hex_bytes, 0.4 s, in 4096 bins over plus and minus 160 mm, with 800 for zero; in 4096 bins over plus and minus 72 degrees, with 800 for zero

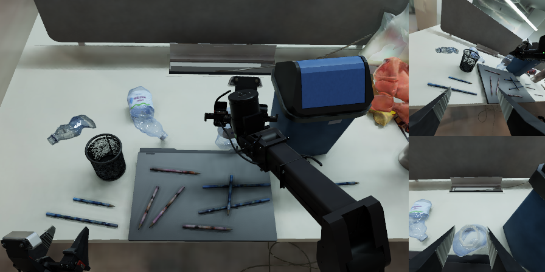R 103 692 572, -4 51 86, 100 6 1, 54. L -263 727 253, 25 18 95, 90 -40 -16, 88. Camera 856, 2 82 57, 100 -3 0

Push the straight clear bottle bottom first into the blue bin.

7FA8007FF800800800D6C800800800800800800000
